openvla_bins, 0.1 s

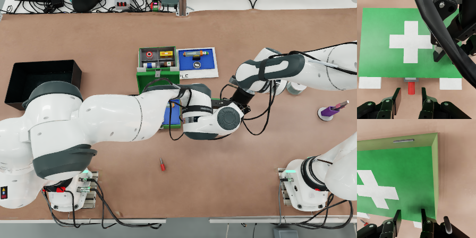R 233 -8 1004, -33 68 66, 94 30 16, 35. L 163 40 965, 5 11 99, 99 8 -6, 36. Camera 1034, -1 -35 -94

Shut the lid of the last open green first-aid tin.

128 126 123 128 128 128 104 117 109 127 121 128 126 102
